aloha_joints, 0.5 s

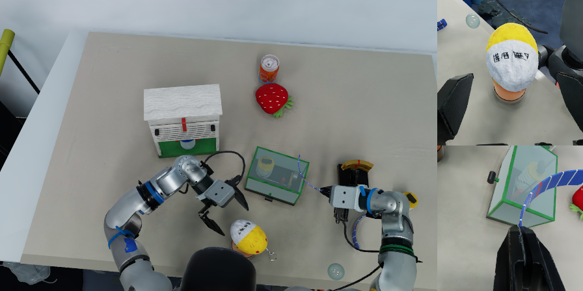R joints -59 -85 57 26 46 -28 72, 302 -238 145, 36 67 -65, 90 -5 44, 2. L joints -66 53 -47 0 -41 13 -84, 209 -12 155, -54 -67 -51, -78 62 0, 81. Camera -34 12 1058, 44 3 -90, 7 -100 1
[-1.145, 0.927, -0.821, 0.008, -0.712, 0.220, -1.468, 0.99, -1.034, -1.485, 0.998, 0.446, 0.801, -0.483, 1.249, 0.02]

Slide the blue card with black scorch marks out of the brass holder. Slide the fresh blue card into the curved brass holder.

[-1.192, 0.970, -0.934, 0.021, -0.797, 0.157, -1.419, 1.00, -0.824, -1.409, 1.056, 0.689, 1.112, -0.242, 1.218, 0.00]
